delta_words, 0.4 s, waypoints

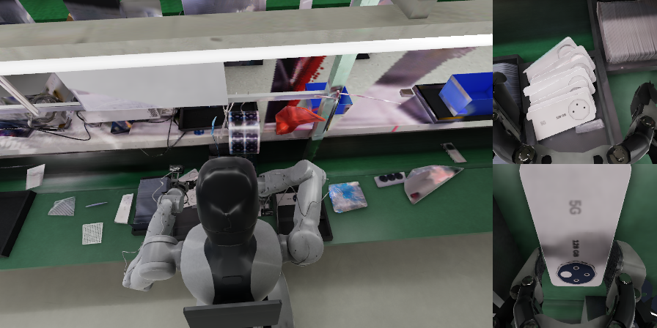R 70 1356 568, 0 100 0, -100 0 -7, 71. L -342 1138 613, 5 57 82, 100 0 -6, 120. Camera 1368, -2 85 53, 100 2 0

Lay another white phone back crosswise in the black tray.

R right 1 up 31 cw 1 close 10
